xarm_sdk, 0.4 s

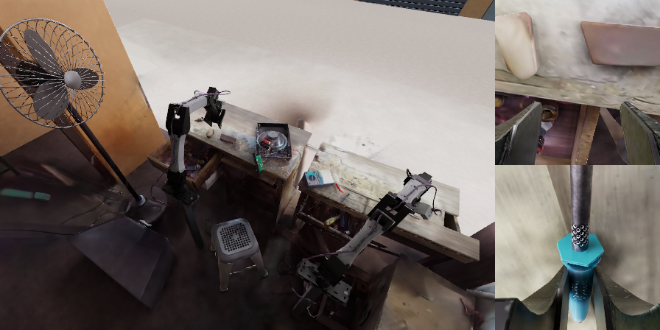R 535 -583 10, 19 -20 -96, -96 17 -23, 18. L 451 497 125, 45 8 -89, 20 -98 1, 61. Camera -389 -285 982, 57 37 -74, 54 -84 0
right.set_servo_cartesian([534.5, -582.5, 10.2, -166.6, -9.4, -102.4])
right.set_gripper_position(172)
left.set_servo_cartesian([450.8, 497.3, 125.3, 179.5, -27.4, 11.6])
left.set_gripper_position(600)

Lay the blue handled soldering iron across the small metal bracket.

right.set_servo_cartesian([504.9, -573.6, 72.8, -167.1, -9.4, -102.2])
right.set_gripper_position(0)
left.set_gripper_position(604)
